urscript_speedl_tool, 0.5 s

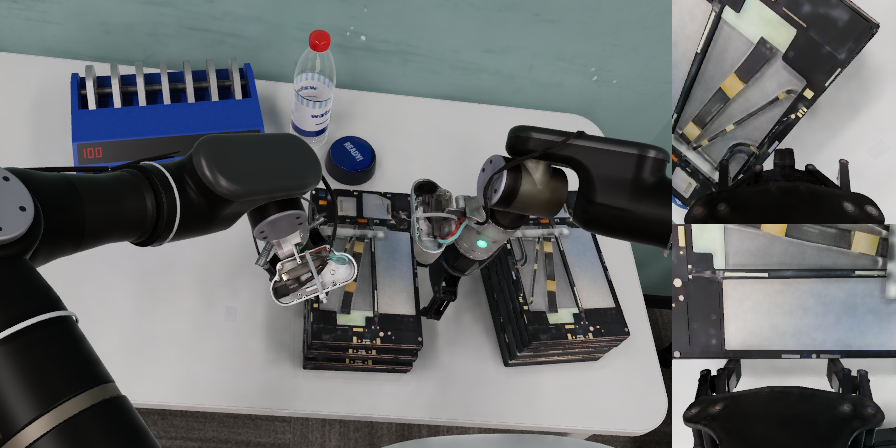R 239 835 431, -19 98 0, -1 0 100, 70. L 66 838 449, 22 96 17, -77 28 -57, 0. Camera 932, 11 84 53, 99 -13 0

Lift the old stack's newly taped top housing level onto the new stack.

speedl(in_tool([-0.001, 0.000, -0.056, 0.00, 0.00, 0.00]), a=5) # right
rq_move(0) # right
speedl(in_tool([0.011, -0.035, -0.046, 0.01, 0.00, 0.00]), a=5) # left
rq_move(255) # left
